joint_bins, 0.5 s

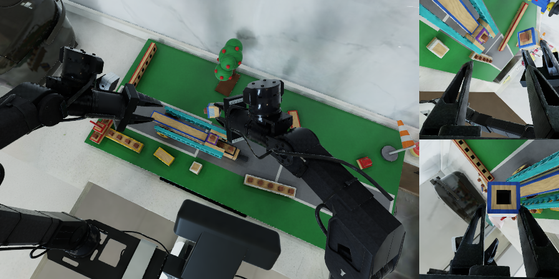R joints 47 120 -115 25 5 93, 403 77 215, 32 68 -66, -65 -35 -67, 30. L joints 1 79 -64 24 -39 -63, 339 229 234, 41 -64 -66, 61 -34 71, 49. Camera 179 19 740, 27 10 -96, 35 -94 0

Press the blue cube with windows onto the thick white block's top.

129 131 161 63 158 163 0 125 129 145 85 120 61 125
